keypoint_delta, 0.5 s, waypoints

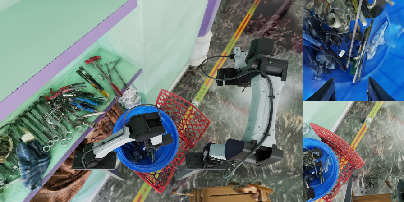R 331 562 419, 0 88 47, 100 1 -1, 98. L 6 1092 310, -14 92 36, 97 4 26, 36. Camera 868, 1 87 49, 100 -1 0

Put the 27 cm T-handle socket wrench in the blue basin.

done
